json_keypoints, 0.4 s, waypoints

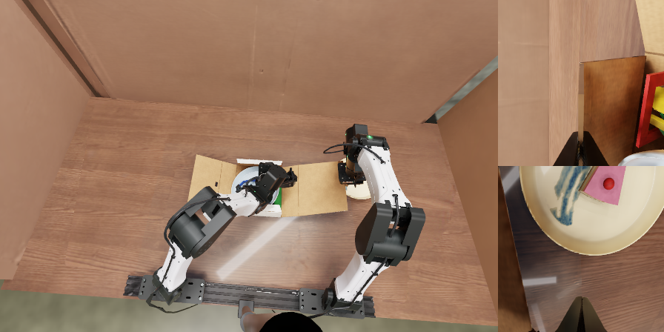R 380 -323 134, 1 -33 -95, 0 -95 33, 0. L 447 -37 84, 86 -14 -49, -50 -5 -87, 3. Camera 17 28 932, 44 2 -90, 8 -100 2
{"right": {"points": [379.8, -283.8, 247.6, 380.5, -313.3, 130.9, 380.5, -332.3, 137.4]}, "left": {"points": [343.3, -20.8, 142.9, 441.1, -38.0, 74.6, 452.3, -36.9, 94.1]}}

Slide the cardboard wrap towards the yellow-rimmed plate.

{"right": {"points": [378.7, -281.7, 212.0, 378.4, -315.6, 96.5, 378.9, -334.3, 103.7]}, "left": {"points": [333.7, -15.5, 129.5, 429.6, -26.3, 54.9, 449.9, -25.5, 93.8]}}
